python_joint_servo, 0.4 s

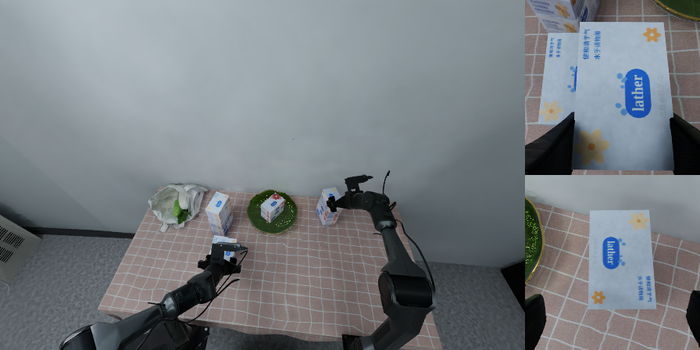R joints -2 103 -89 14 47 -23, 476 -260 214, 53 16 -83, 28 -96 -1, 99. L joints -45 64 -30 42 37 -73, 233 183 148, 61 -4 -79, -6 -100 0, 56. Camera -43 29 962, 65 4 -76, 7 -100 1
right.servo_j([-0.029, 1.796, -1.559, 0.240, 0.827, -0.404])
right.gripper.move(0.099)
left.servo_j([-0.780, 1.122, -0.515, 0.727, 0.637, -1.273])
left.gripper.move(0.056)

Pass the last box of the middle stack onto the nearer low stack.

right.servo_j([-0.028, 1.859, -1.519, 0.258, 0.728, -0.436])
left.servo_j([-0.482, 1.137, -0.488, 0.581, 0.441, -0.927])
left.gripper.move(0.016)
